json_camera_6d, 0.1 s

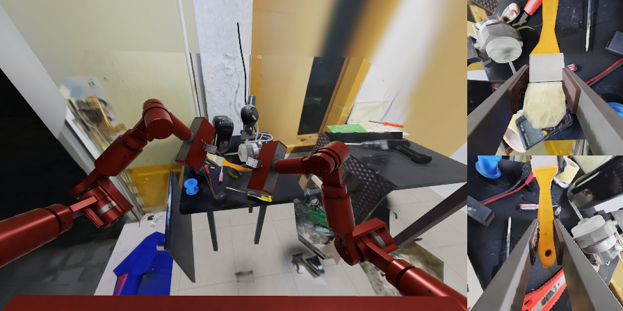R 38 52 602, -51 10 86, 37 -87 32, 15. L -65 18 624, 43 43 79, -29 90 -33, 36. Base. Head 0 37. Camera 517, 0 -79 -61
{"right": {"position": [0.038, 0.052, 0.602], "rotation": [-0.780, -0.478, -0.403, 0.368, -0.872, 0.323], "gripper": 0.015}, "left": {"position": [-0.065, 0.018, 0.624], "rotation": [0.854, 0.090, -0.512, -0.292, 0.897, -0.330], "gripper": 0.036}, "base": [0.000, 0.000, 0.000], "head": [0.000, 0.648]}

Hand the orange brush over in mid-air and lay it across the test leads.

{"right": {"position": [0.038, 0.050, 0.602], "rotation": [-0.775, -0.486, -0.405, 0.376, -0.869, 0.323], "gripper": 0.046}, "left": {"position": [-0.064, 0.019, 0.624], "rotation": [0.854, 0.090, -0.512, -0.292, 0.898, -0.330], "gripper": 0.000}, "base": [0.000, 0.000, 0.000], "head": [0.000, 0.647]}
